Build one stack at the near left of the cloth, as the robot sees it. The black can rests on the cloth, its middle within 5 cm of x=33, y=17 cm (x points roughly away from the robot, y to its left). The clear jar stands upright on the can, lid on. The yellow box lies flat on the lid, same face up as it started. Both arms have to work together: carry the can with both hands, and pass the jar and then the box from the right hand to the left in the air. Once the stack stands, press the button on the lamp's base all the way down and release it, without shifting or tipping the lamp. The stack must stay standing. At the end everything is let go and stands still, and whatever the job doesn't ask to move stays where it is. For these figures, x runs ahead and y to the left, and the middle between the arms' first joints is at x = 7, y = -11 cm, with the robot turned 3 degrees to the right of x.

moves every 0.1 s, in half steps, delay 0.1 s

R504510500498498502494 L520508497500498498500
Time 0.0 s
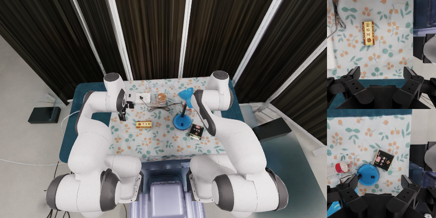C560 R563736377501600499500499400085e565651260 L440738375500600497498497400085e438651259

R506522502498496504494 L538518497500494496500
R510530503496494506500 L567530493501492492487
R510538503495492508500 L587542490501488490487
R510540505495492510500 L593548489501488490490
R510548507495490510488 L595552487501486488500
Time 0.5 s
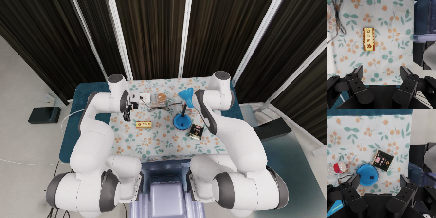C560 R564739377499600497502497400079e565650262 L450742374504600497502497400072e438651260

R510552507495488512488 L595552487501486488500
R508556507495488514491 L591550486501486488500
R508558507493488516500 L589550486501486488490
R506560506493488516500 L591550486501484488490
R505558508495488514500 L589550488501484490493
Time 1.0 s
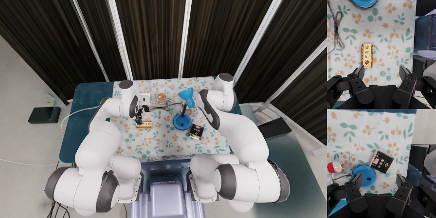C560 R568747378493600493509494401067e566648268 L466749373512599498508497400062e437650262

R503560508495488514490 L589552486501486490500
R503560508495488514490 L591552486501486490500
R504560506493488514492 L587552486501486490500
R504560506493488514500 L589552486499486488485
R503560508493488514500 L589554486499484488485
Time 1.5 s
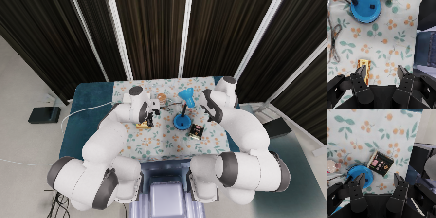C560 R570756378487598489516491402057e568646276 L482757371518598500515498401059e437648268

R503558508495488514500 L585552488499484490488
R505558510495488514490 L585556488499486490500
R507558511495490514490 L587556486499486490500
R507556513495490512493 L585556486499486490500
R507556513495490512500 L587556486499486490500
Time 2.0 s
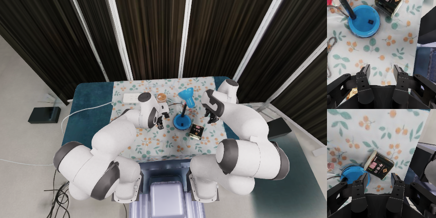C560 R572765378481597485522489403046e569644285 L498765370525597502522497402047e439645277

R507556515493488512500 L587556488499484490500
R509556515493488512500 L587554490499486490500
R509556517493490512485 L589554490499486490485
R511558517495490510485 L593556493499486490485
R511558517495490510488 L591554492499486490488
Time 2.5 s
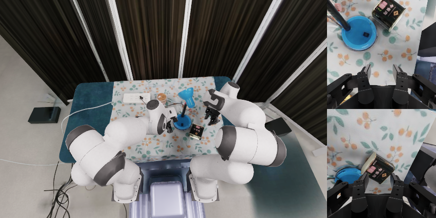C560 R574773379475595480528487405035e570643296 L513773368531595505529496404035e445644289

R511560515495490510500 L593558493497486490500
R511558515495490510500 L593558495497486490500
R511556515495490510500 L588556496499488490500
R509544515495492508500 L566544499498492494500
R507540515496492506500 L556540500500494494500
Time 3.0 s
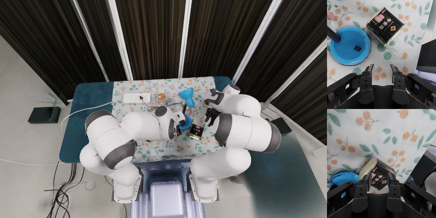C560 R576781379472593476534487407032e570644307 L527780366536593507536493407032e453644301

R505536514498494506500 L548534501500496496500
R505532512498494506500 L544530501500496494500
R505530510498494504500 L540528501
R505526508498496504500 L534524500502498496500
R503524508 L528522500
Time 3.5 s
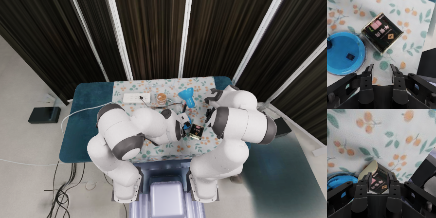C560 R577785380470592473537485408032e569645314 L534785366539592508539492408032e459647309

R501522508500496504500 L526520500502498498500
R501520508 L524518498
R501520508 L522518498
R501518508500498504500 L520516499502498498500
R502516506 L514514499
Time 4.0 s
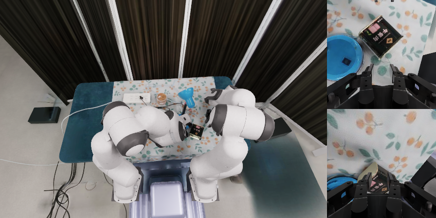C560 R577788380469591472539485409032e569646318 L538788365540591509540491409032e462649313

R502514506 L510510499
R502512506 L506508500
R502510506 L504506500
R502508506 L502506500
R502508504 L502506500
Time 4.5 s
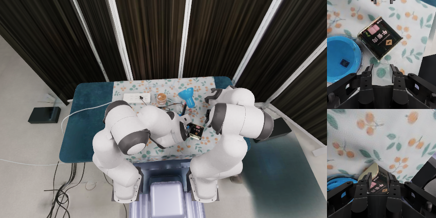C560 R578788381468591472539486409032e569647319 L539788365540591509541491409032e463649314

R500506502 L502506500
R498504502 L502504500
hold
hold
hold
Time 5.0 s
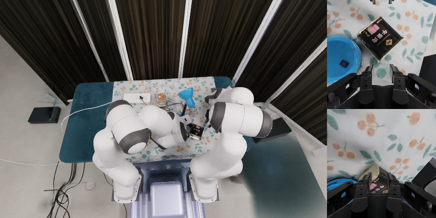C560 R578789381468590472539486409032e569647321 L540789365540591510541492409032e464650315

hold
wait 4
R500512498 L502512502496502504500
R498526496 L506526502494504506500
R498554494500504500500 L512552507485506513500
R497578490 L515576509479506517500
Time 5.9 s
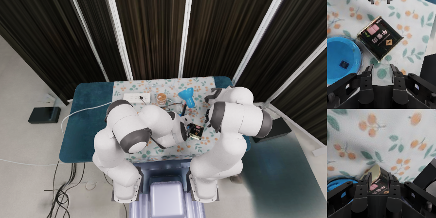C560 R578791382468591473538487409032e569648323 L540791366538592508539492408032e466651317

R491582485 L519578509481504515500
R487576483 L519572509483502513500
R483550487 L522550506489500507500
R481528491 L522530502492498505500
R482510493 L518514501494498504500
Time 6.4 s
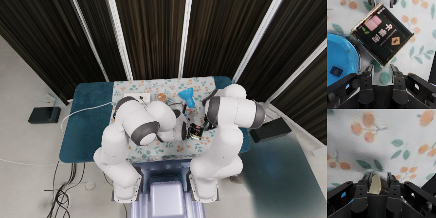C560 R577802380468591473537486408032e568651331 L543801368533594501537488408032e471656324

R484502495 L514506501496498504500
R484500493 L510502501
R485500491 L510502501494498502500
R481500489 L512502501494500502500
R479500488 L514504501494500502500
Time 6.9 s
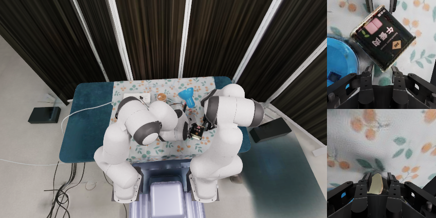C560 R575803380468591472538485408032e567651332 L545802369533594501537488408032e473657325

R477498486 L516504503494500504500
R471498486 L522504506494500504500
R465496483 L528504506
R457496481 L533504508
R452476472500504502500 L540484507
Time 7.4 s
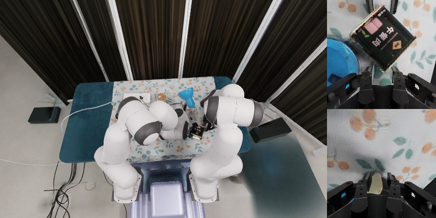C560 R575804380469591473537486408032e567651330 L546802369532595500537488408032e473657325

R446456466498506502500 L546464505496502500500
R441418458498512504500 L538428499498508500500
R435386449496516504500 L533390492498514498500
R408386441496522506500 L503384488498522496500
R408408443495518508500 L503398488500516496500
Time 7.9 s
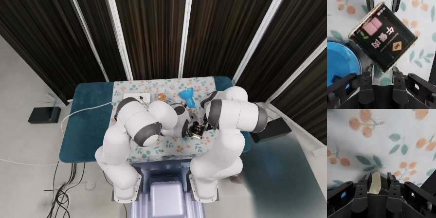C560 R575797379470592476532487406032e568648324 L546798370530595497533487407032e472656323

R384430438495520510500 L479414482502522496500
R374450435493520508500 L469428482502526496500
R358464436491524507500 L451438482502530496500
R346470441491526507500 L441442488502532494500
R342476445493528508500 L437442489502532494500
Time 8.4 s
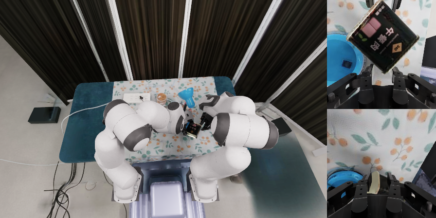C560 R564788375466592482519488403032e569644307 L534792369528596493522486403032e463650316

R343480447496524506500 L439444488501530492500
R347480449496522506500 L443444484501526492500
R349480451496520504500 L447444482501524490500
R351480453496516504500 L449444480501520490500
R351480457496514504500 L451444480501518490500
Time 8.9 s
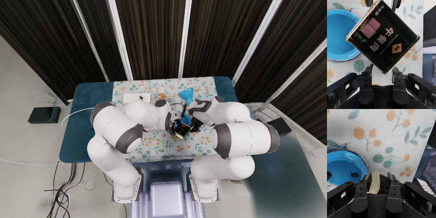C560 R544787371462592487504488401032e567643300 L514791369526596489508487401032e455647312

R352480461496512504500 L451444480499516490500
R352482465496510504500 L453444481499514490500
R352482467496508504500 L453444483499512490500
R352482471496506504500 L453446483499510492500
R352484473494504506500 L451446482499510492500
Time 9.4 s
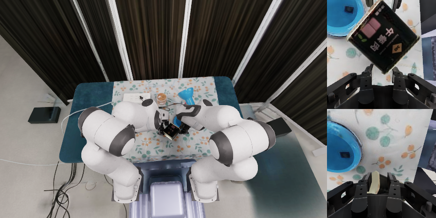C560 R524787368461592491496489401032e564643298 L494791368526596487500487401032e447644307

R349486475494502506500 L449448482499508492500
R347488479494500506500 L447450484499508492500
R345490481494500504500 L445452486500506494500
R343492481492500503500 L443454486498506494500
R341494481492500503500 L441456484498506494500
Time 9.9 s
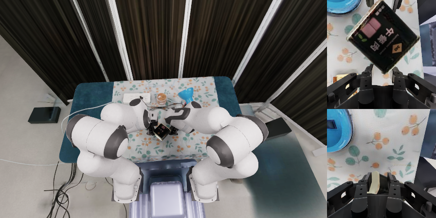C560 R508786366461592493493489401032e560643300 L478790367526596487498487401032e441643302

R339496480492500503500 L441458484499506492500
R339498480492498503500 L439460484499506492500
R339498478492498503500 L439460482499506492500
R339500476492498505500 L439462478498506494500
R339502474494500506500 L440464476498508494500
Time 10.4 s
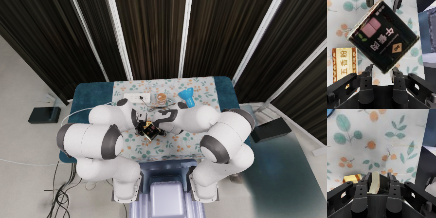C560 R490786365461592493492489401032e553644305 L460789367526596486497487401032e436643297

R338502472494500506500 L440468474498506494500
R338502470494500504500 L440470470498506494500
R336502468494498506500 L438474467498506494500
R336500468494498506500 L438478464496504494500
R336500466494498506500 L439480462496504494500
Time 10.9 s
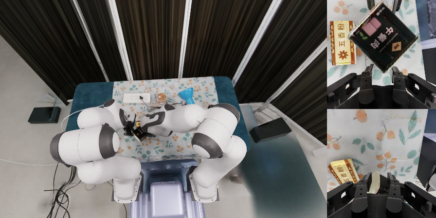C560 R470788362461592493491488401032e544647311 L440789365526596487495488401032e433643294

R336498466496498506500 L439484460496504494500
R336498466496496506500 L441486458496504494500
R340508466496496506500 L443498458494504494500
R346514469496496506500 L451508458494504494500
R356518472498498506500 L461516463492504493500
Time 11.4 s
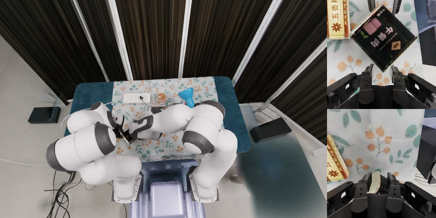C560 R454791358462592492491487401032e536651316 L424790361526596489495490401032e431643293

R377512479498498506500 L480516467490504495500
R399514487497498508500 L500528472490504495500
R414512492499498508500 L516534477490504497500
R424510495499498510500 L526540478492504495500
R432506497499500510500 L531538480492504495500
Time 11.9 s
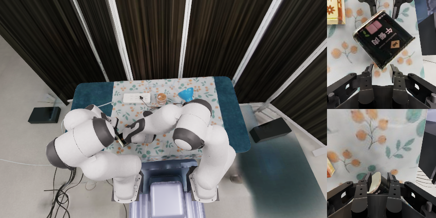C560 R445799355463593490491486401032e527656321 L415794359526596489494490401032e430644298

R434500499499498510500 L533534480492502493500
R434494501499498512500 L533530482490502493500
R434490503501498512500 L533526482492502493500
R436494501499498512500 L535524480492502493500
R438498502499498510500 L538524479492502493500
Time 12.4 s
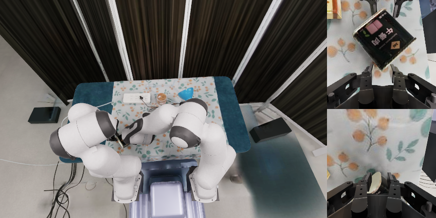C560 R444803355463592491491487401032e524659324 L414799360525596489494490401032e430644306

R440498500499498510500 L540518479490500493500
R440496500499498510500 L542512477490500493500
R442496500499498510500 L544508477491502491500
R442494500497498510500 L544504477493502491500
R444494500497498508500 L544504477493502491500
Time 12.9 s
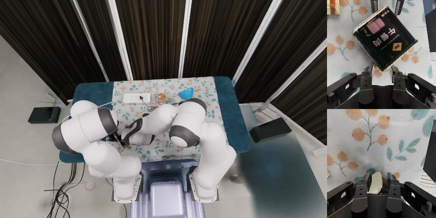C560 R444803355463592491491487401032e524659324 L414801360525596489494490401032e430645309

R444494500497498508500 L546502477493502491500
R444494500497498508500 L546502477493502491500
R444494500497498508500 L546502477491502491500
R444494500497498508500 L546502477491502491500
R466494498497498508500 L521502481491502491500
R490494495497498508500 L499502484491502491500
R505480492498490504500 L485476487493502491500
R521466491500482498500 L471448490492500493500
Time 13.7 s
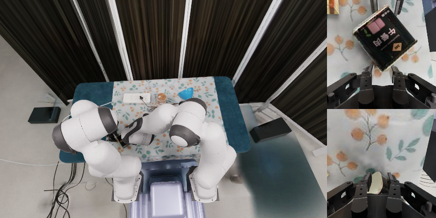C560 R444803355461592491492487401032e525659324 L413801359526596487493489401032e429645309

R533456488501476492500 L463430491494500496500
R539434489501468484500 L474412504493506485508
R541414487502462478500 L491400515490512473508
R545408491504460472500 L507418519488516469505
R550410498508460469500 L511442519488520471500
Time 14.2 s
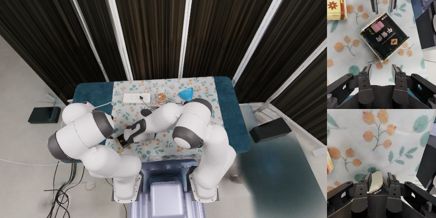C560 R447797355470594486509488401032e528656321 L409790363533593484488488402040e428644304

R559428510515464465517 L515468515488518471512
R565444523519468461517 L519484513486518471512
R567462539523472462515 L517494513484518471512
R567474551527474460506 L515498515484520471500
R564482561531476462513 L513500517484520473500
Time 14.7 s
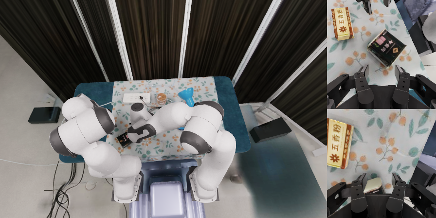C560 R456787360494599492531495405049e535651315 L412783368546586477475488404052e428645309

R561484567533476462513 L513500517484520473500
R557484570535476464513 L513498517484520473500
R555484576536476467508 L515498519484520471500
R550486580538476469511 L515498519484520471512
R548488582538474469511 L515498519484520471512
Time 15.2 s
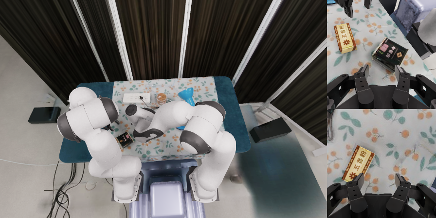C560 R467786373514598514548506412063e535650315 L416782373556576467461489408054e428649324

R548490584540474471508 L513498519484520473510
R544492585540474471500 L513496519484518473500
R544494585540474471512 L511496519484518473500
R542496585540474471512 L511494517484518471500
R538498583542474471509 L511494517484518471500
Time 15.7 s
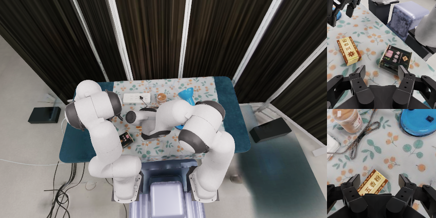C560 R475784387524588540566515426080e534651316 L420781379563565456449492415065e428656337

R536498581542474473500 L511494517482518473500
R532500579542472473500 L511496519482518473510
R531502576542472473500 L513494519482520473510
R531504572542472473500 L515496519480520474507
R529506570542472473500 L515496519480520474500
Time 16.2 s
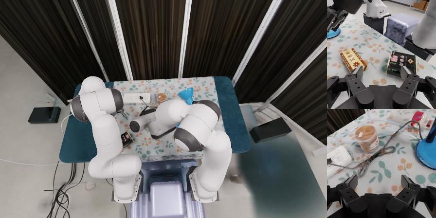C560 R482785400527572564582518445085e531653318 L425781384566551445438497422075e427664348

R525508566542470473500 L517498519480520476500
R524510562540470473500 L519498519478520476500
R522512560540470473500 L521498518477522478510
R520512558540468475500 L523500518475522480510
R520516558542468475500 L523502516475524482508
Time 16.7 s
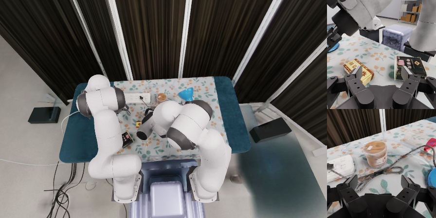C560 R488788412523549584595510469085e523659321 L432781389564536432427501431085e427675358

R520518558542468475500 L523502514473524484500
R513514541531476484500 L508500507479518490500
R506518534523484492500 L498500504480516495500
R498518530518488497500 L490496499484512499500
R492514531516490499500 L486492497484512499500
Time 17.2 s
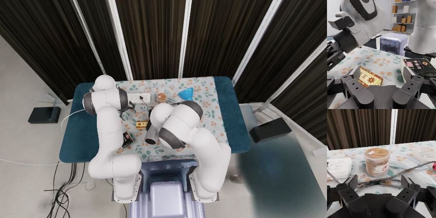C560 R492794418516534593599501483085e516665324 L439783393560525424421503438085e428685365

R490514531514490499500 L486490493486512501500
R490512531514492501500 L487490491486510501500
R492510529512492501500 L485492491486510503500
R492510527512494503500 L485492489486510503500
R492508526512494503500 L483492489486510503500
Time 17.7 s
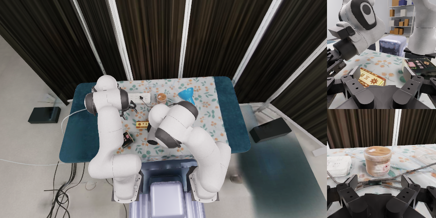C560 R493797421514530594599498486085e512669326 L441783394559521422420504441085e428688367

R492508526512494503500 L485492489486510503500
R492506524510494503500 L483492489488510505500
R493502520510494505500 L479490486488508505500
R491496517508496505500 L477490486487508507500
R491492515508496505500 L475488484487508507500
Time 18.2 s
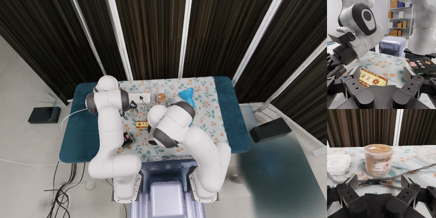C560 R493799422513528595599497487085e510672327 L442784395558520421419505442085e428690367

R491490515508496505500 L475490484489508507500
R491490515508496505500 L479492488491506507500
R495494512506498504500 L486494493494502506500
R497498508 L492496497496500504500
R500502504
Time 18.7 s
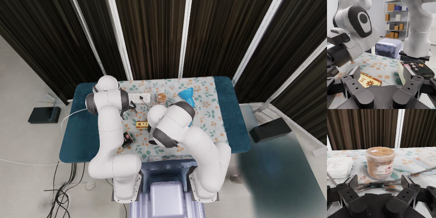C560 R492798424511526596599499489085e510672327 L439782393555518418417500444085e427691368

hold
hold
hold
hold
hold
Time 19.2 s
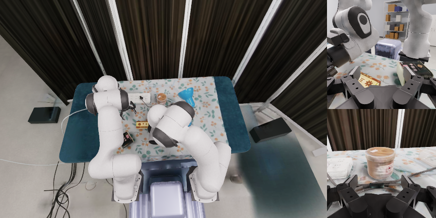C560 R492799424511525596599500489085e510673328 L438782393555517418417500444085e427691368

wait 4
R501500514
R504500530
R508504557
R511508573
R511514573
R508516563
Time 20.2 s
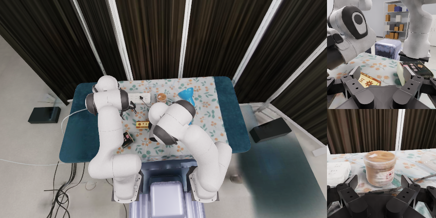C560 R493798433511524596599501488085e511674332 L439782393555517418417500444085e427691368

R502514552
R499512542
R497508536
R498506526
R498506524
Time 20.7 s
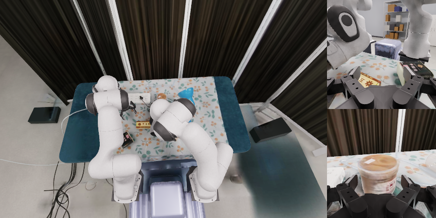C560 R494799440511524596599502488085e511677336 L439782393555517418417500444085e427691368

R498506522
R498506522
R500504522
R502502524
R501502520
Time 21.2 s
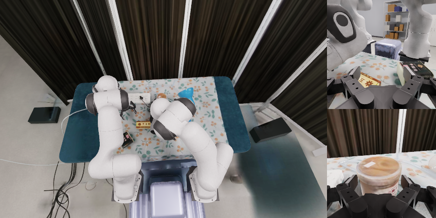C560 R494799444511524596599502488085e511678337 L439782393555517418417500444085e427691368

R501504514
R499504510
R498506506496498496500
R498504504496498496500
R498504504496498496500
